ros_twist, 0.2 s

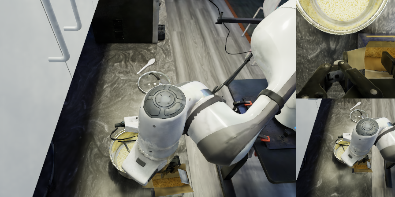R 679 318 145, 6 0 -100, -100 -8 -6, 60. Camera 697 523 739, -3 -65 -76, -100 5 0

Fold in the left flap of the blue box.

twist: {linear: {x: -0.081, y: -0.006, z: 0.036}, angular: {x: -0.02, y: 0.04, z: -0.03}}
gripper: {position: 0.053}
